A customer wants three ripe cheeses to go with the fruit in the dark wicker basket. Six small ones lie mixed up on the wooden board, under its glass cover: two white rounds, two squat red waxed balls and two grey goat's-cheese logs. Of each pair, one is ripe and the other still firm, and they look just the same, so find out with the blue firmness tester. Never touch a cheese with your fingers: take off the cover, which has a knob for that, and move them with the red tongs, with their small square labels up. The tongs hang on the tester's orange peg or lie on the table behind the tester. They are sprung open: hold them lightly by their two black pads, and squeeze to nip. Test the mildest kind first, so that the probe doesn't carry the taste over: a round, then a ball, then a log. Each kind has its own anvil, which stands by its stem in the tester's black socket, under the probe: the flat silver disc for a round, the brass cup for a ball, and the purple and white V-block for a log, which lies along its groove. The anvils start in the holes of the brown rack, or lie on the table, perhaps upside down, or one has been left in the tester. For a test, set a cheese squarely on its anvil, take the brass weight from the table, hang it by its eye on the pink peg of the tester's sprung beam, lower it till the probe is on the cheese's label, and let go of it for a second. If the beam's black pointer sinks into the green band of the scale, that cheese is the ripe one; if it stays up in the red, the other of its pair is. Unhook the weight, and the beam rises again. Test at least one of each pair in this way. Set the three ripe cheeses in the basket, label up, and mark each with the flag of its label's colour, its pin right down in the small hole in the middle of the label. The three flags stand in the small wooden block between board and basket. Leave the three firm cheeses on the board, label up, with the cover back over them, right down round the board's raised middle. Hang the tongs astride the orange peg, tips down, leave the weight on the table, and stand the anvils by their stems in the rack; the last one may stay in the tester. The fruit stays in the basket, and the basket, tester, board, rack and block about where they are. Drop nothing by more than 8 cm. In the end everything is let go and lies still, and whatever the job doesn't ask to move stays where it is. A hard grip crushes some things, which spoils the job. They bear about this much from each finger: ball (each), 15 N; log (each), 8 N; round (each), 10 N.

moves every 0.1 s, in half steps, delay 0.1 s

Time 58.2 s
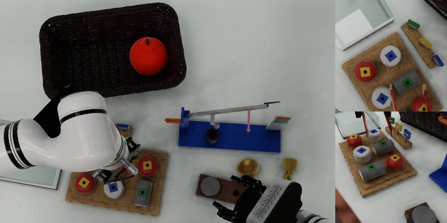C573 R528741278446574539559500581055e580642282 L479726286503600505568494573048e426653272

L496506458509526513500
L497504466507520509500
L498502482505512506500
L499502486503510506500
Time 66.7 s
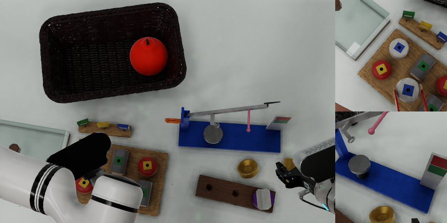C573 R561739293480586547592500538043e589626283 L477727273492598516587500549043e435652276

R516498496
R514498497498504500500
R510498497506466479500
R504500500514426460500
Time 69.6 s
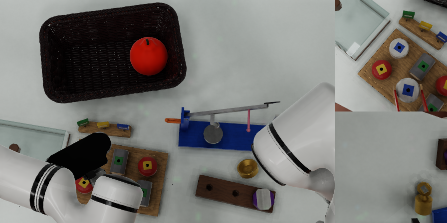C573 R565742293495592538403486521043e535629276 L477727273492598516587500549043e435652276

R493560495
R496556504e529526513
R498534504e536508520
R503520506
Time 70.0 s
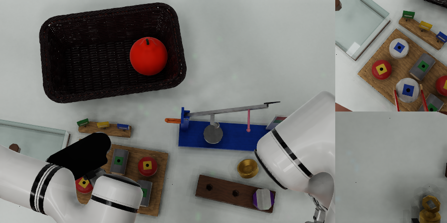C573 R563753293495593537403486520043e537635276 L477727273492598516587500549043e435652276

R503520510
R500514504500500500460
R502504496500500500460e511500505
R500502496500500500471e511496507
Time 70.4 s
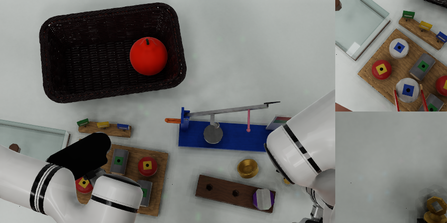C573 R564756295495592538403486521028e540636278 L477727273492598516587500549043e435652276

R500502498500502500473
R500502498500500500473
R500502498498500500473
R500496496
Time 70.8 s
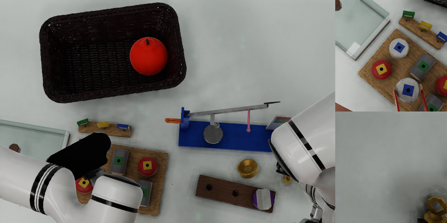C573 R564756295495592538403486522028e541636278 L477727273492598516587500549043e435652276

R500488496
R500466500
R498448504
R497464508
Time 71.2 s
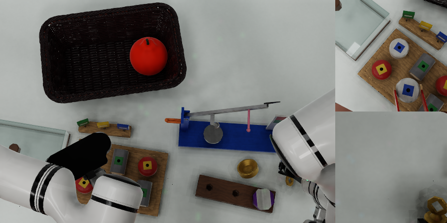C573 R564751293495593537403486522028e541632279 L477727273492598516587500549043e435652276

R497488508
R496498502
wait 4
R510494497510486501490 L525496510500514500490
R521490494516472500490 L548494521500528500490
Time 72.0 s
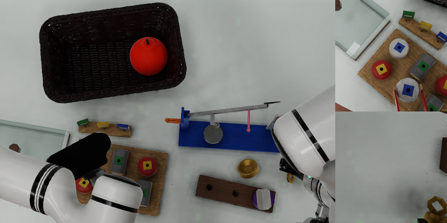C573 R564748295494592539403485519028e541631280 L477727273492598516588500547043e436652277

R528496479514470501490 L563492524500534498490
R522496482517468504490e582558514 L563494522500534500490
R524496479517468504490e596552512 L563494524500532500490
R533492487517474504490 L563492522500532500490
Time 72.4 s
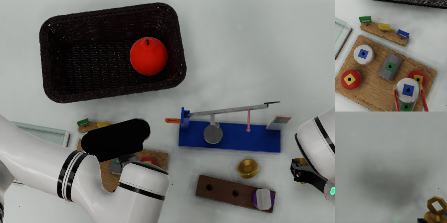C573 R569745293482586548402484492028e552642280 L489726278495598517597500525043e443648280

R529492487517472504490 L561492522500532500490
R525492485517470504490 L563492522500534498490
R515498488496518524490 L561492522500532498490
R505502491476564545490 L561494522500532500490
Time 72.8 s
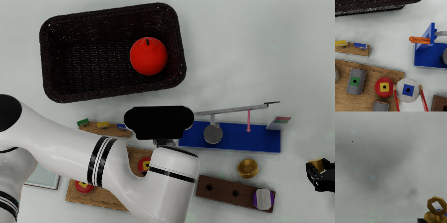C573 R574744291470579553405480476028e567651279 L501725283500598518600500500043e451644283

R502498500473574549490 L563494522500532500490
R508498501473574549490 L563492522500532498490
R506500501473572549490 L555494531500526498490
R506500501471572547490 L548498539500520500490
